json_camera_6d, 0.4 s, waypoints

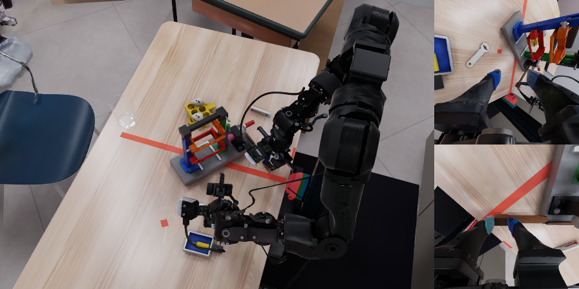R 150 59 1271, -16 61 78, -54 -71 45, 25. L -9 132 1127, -17 -24 96, 9 -97 -23, 45. Camera 1151, 0 -54 -84
{"right": {"position": [0.150, 0.059, 1.271], "rotation": [-0.827, 0.343, -0.445, -0.537, -0.714, 0.448], "gripper": 0.025}, "left": {"position": [-0.009, 0.132, 1.127], "rotation": [-0.981, -0.051, -0.189, 0.094, -0.969, -0.227], "gripper": 0.045}}

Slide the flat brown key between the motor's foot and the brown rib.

{"right": {"position": [0.144, 0.055, 1.278], "rotation": [-0.834, 0.325, -0.445, -0.526, -0.712, 0.465], "gripper": 0.000}, "left": {"position": [-0.009, 0.132, 1.127], "rotation": [-0.981, -0.051, -0.189, 0.094, -0.969, -0.227], "gripper": 0.045}}
